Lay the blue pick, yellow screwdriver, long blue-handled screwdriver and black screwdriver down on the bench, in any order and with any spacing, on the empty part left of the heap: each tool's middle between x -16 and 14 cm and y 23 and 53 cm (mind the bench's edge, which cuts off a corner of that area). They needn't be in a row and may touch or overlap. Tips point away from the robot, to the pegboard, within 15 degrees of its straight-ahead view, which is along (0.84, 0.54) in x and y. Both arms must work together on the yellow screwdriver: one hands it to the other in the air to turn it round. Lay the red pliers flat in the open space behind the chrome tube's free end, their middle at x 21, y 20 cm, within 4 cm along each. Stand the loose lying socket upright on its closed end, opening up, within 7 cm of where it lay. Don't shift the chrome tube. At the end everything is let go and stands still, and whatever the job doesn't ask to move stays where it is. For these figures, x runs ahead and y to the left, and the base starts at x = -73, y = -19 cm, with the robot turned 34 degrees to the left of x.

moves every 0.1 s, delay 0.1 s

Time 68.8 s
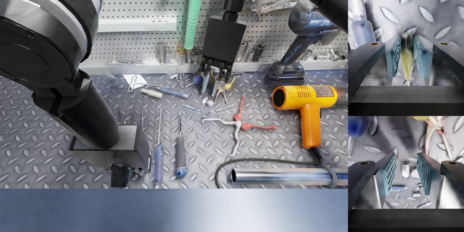C555 R529601343490597478589499455027 L476604279499600508400499501018 E500555

L500503500
L500503500
L500502500500499500514
L500501500500499500513
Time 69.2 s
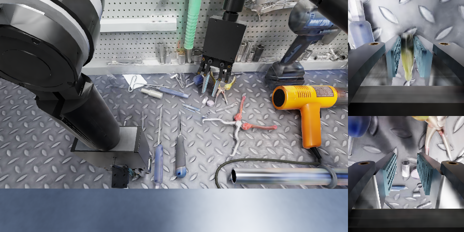C555 R529601343490597478589499455027 L476605279499600508400499500018 E500555

L500501500500500500512
L500500500500500500505
hold
hold
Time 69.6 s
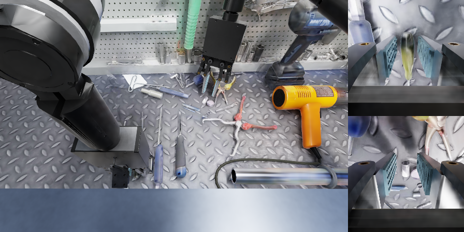C555 R529602343490597478589499455027 L476605279499600508400499500028 E500555

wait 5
L500489500
L500478500
L489469502
L478462504
L470464506
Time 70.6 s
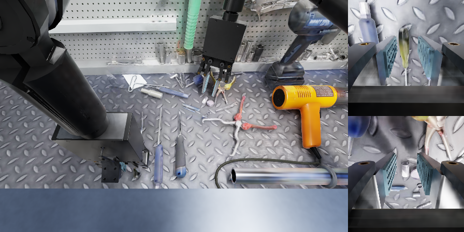C555 R529602343490597478589499455027 L472592279500600508400500501028 E500555

L464468507
L462469506
L463469506
L471476505
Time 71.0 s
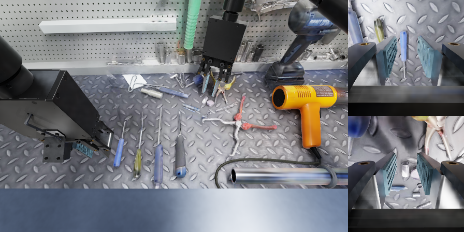C555 R529602343490597478589499455027 L456578282499600508400499500028 E500555

L479483504
L490491502
L498498500
hold
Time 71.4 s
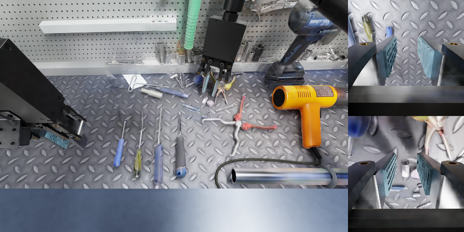C555 R529602343490597478589499455027 L450573283500600508400500500028 E500555

hold
R500502500500500500493
R499503500500500501493
R499503500500500501495
R500502500
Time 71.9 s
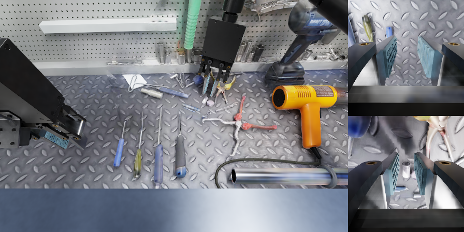C555 R528602343489597478590500456019 L450573283500600508400500500028 E500555

R499502500
R499503500
R499503500500501500500
R499502500
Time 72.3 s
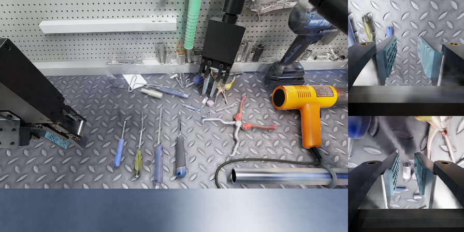C555 R528603343489597478589500455019 L450573283500600508400500500028 E500555

R499503500
R500503500
R500503500
R500503500
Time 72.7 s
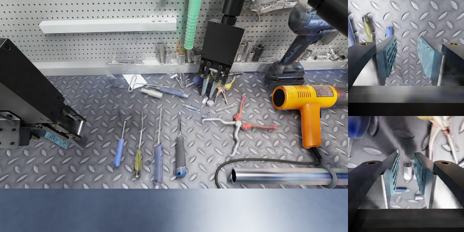C555 R528604343489597478589500455019 L450573283500600508400500500028 E500555

R500503500
R500502500
R500502500
R500503500
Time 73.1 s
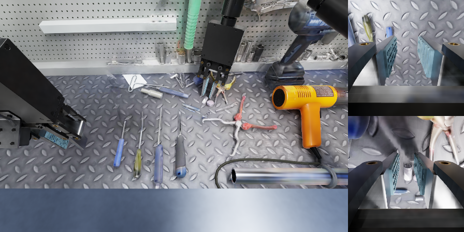C555 R528604343489597478589500455019 L450573283500600508400500500028 E500555

R500503500
R500503500
R500502500
R500502500
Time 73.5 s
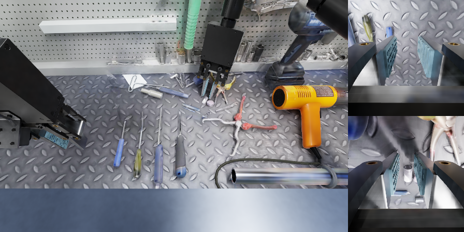C555 R528605343489597478589500455019 L450573283500600508400500500028 E500555

R500503500
R500503500
R500500500
hold
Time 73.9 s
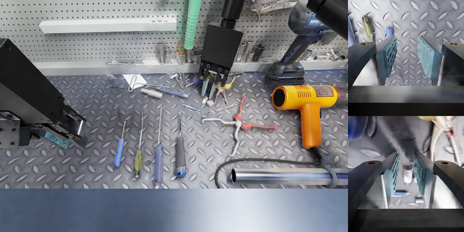C555 R528606343489597478589500455019 L450573283500600508400500500028 E500555

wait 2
R499501498
R497500495
R497500494
R497501494
R499501496
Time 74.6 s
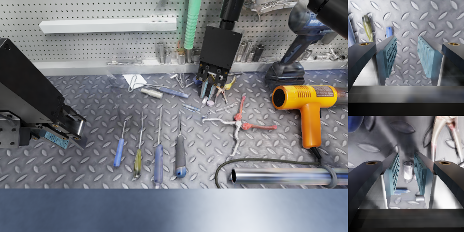C555 R527606341489597478589500454019 L450573283500600508400500500028 E500555

hold
R500500500500500500480
R499500500500500500480
R500501500500500500489
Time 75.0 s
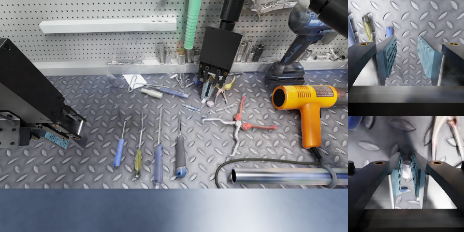C555 R527605341489597478589500454011 L450573283500600508400500500028 E500555

R500501500500500500489
R500500500500500500489
R500494500
R500489500
R499482500
R499477500
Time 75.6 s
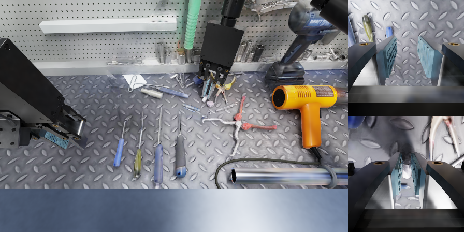C555 R527601341489597478589500454012 L450573283500600508400500500028 E500555

R499486500
R500497500
hold
hold
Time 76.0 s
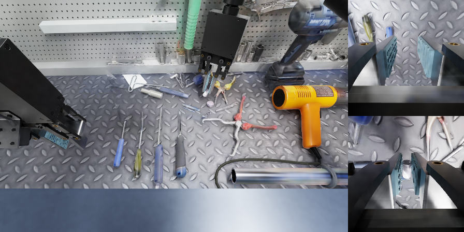C555 R527597341489597478589500454012 L450573283500600508400500500028 E500555

R499501500507499497490
R498501501514499494490
R499500502516498493490
R499501502516498493490
R499501502516498493490
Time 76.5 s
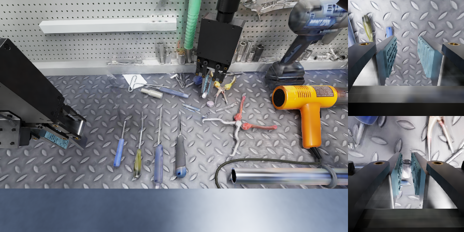C555 R526598341499600500590501456012 L450573283500600508400500500028 E500555

R499501502516498493490
R499501502516499493490
R499501502516498493490
R498501501516498493490
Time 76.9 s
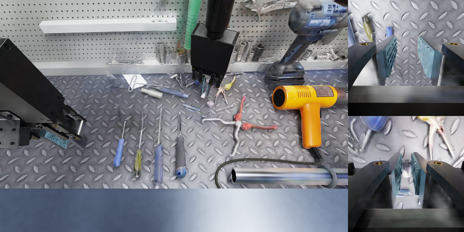C555 R525598342509597524591501458012 L450573283500600508400500500028 E500555

R498500502516498493490
R498500502516498493490
R498501502516498493490
R498501501516498493490
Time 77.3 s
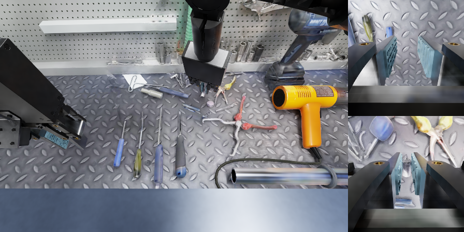C555 R525598343518586547592503460012 L450573283500600508400500500028 E500555

R497501501516498493490
R497501501516498493490
R497501500516498493490
R498502500516498493490
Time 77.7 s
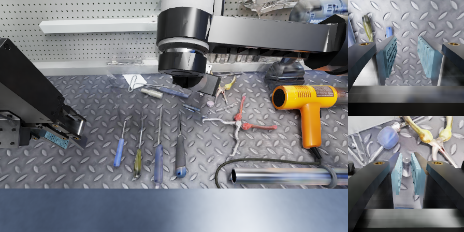C555 R524597344525570567593502463012 L450573283500600508400500500028 E500555

R497502501516498493490
R497502500515499493490
R498502499514499493490
R498503499509499496490
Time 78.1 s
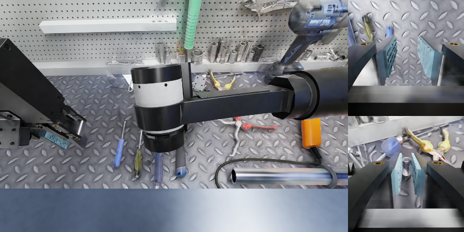C555 R523597345531549582593501464012 L450573283500600508400500500028 E500555

R498504499507499497490
R499503500508499496490
R498503499507500497490
R499504499503500499490
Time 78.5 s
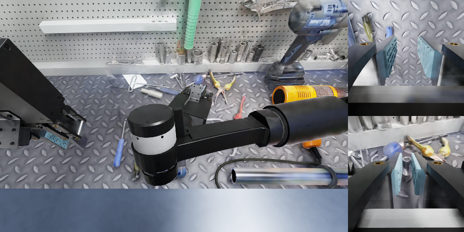C555 R523598344532538587594500466012 L450573283500600508400500500028 E500555

R499504499
R500503500
R500503500
R500503500
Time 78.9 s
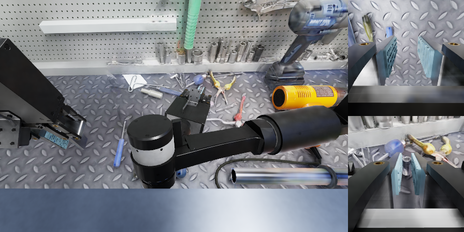C555 R522599344532538587594500466012 L450573283500600508400500500028 E500555

R500502500
hold
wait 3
R500502500
R500503500
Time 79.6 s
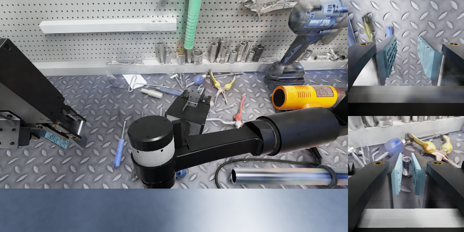C555 R522600344531538587594500466012 L450573283500600508400500500028 E500555

R500503500
R500502500
R500502500
R500503500
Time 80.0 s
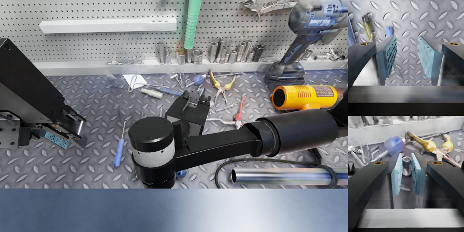C555 R522601344531538587594500466012 L450573283500600508400500500028 E500555

R500503500
R500503500
R500503500
R500502500
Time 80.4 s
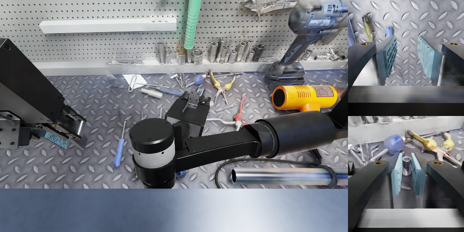C555 R522601344532538587594500466012 L450573283500600508400500500028 E500555

R500500500
hold
hold
hold
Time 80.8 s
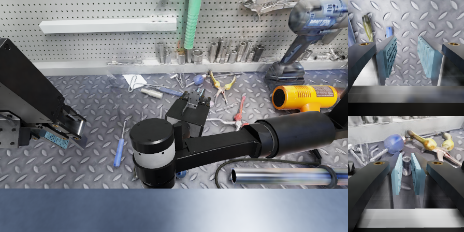C555 R522601344532538587594500466012 L450573283500600508400500500028 E500555

R500501500500500500517
R500501500500500500517
R500500500500500500515
R500500500500500500505
hold
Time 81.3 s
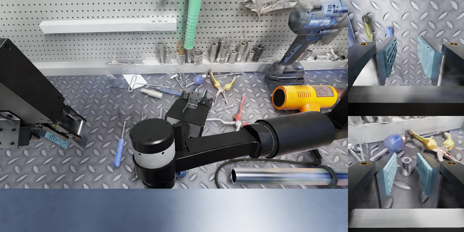C555 R522602344532538587594500466026 L450573283500600508400500500028 E500555

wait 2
R500496500
R500492500
R500485500
R500479500
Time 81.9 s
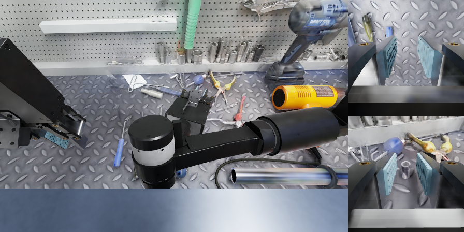C555 R523598344532538587594499466026 L450573283500600508400500500028 E500555

R500474501
R500472501
R500474500
R500477500
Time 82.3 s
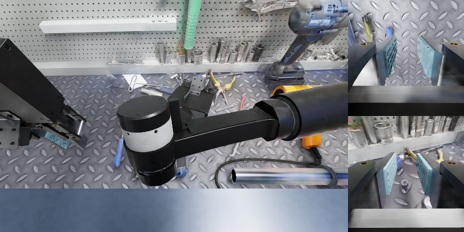C555 R523587344532538587594499466026 L450573283500600508400500500028 E500555

R500487501
R500496501
hold
hold
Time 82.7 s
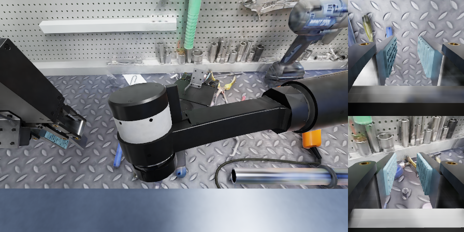C555 R523584344532538587594499466026 L450573283500600508400500500028 E500555

hold
hold
hold
hold
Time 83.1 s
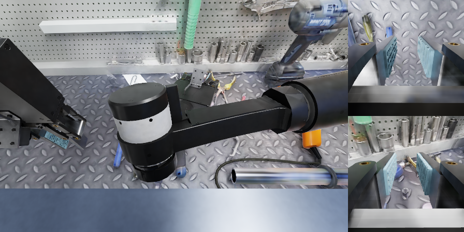C555 R523584344532538587594499466026 L450573283500600508400500500028 E500555

hold
hold
hold
hold
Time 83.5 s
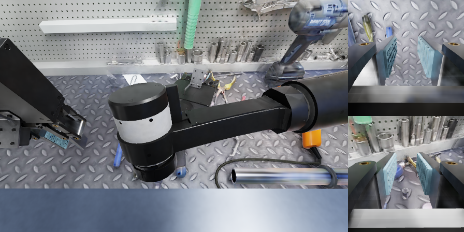C555 R523584344532538587594499466026 L450573283500600508400500500028 E500555

hold
hold
hold
hold
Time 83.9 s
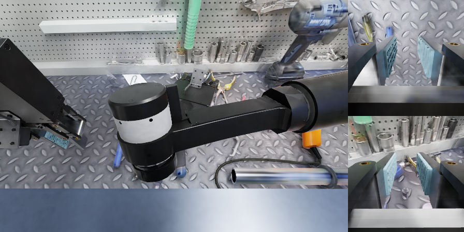C555 R523584344532538587594499466026 L450573283500600508400500500028 E500555

done
